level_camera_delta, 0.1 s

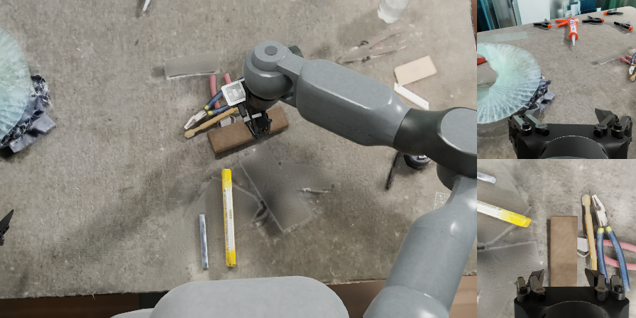R 24 1232 364, -10 99 -4, -40 0 92, 67. L -483 1095 159, 28 59 76, 94 0 -35, 89. Camera 1311, 0 97 22, 100 0 0

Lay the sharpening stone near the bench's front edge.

R504502503499502500501
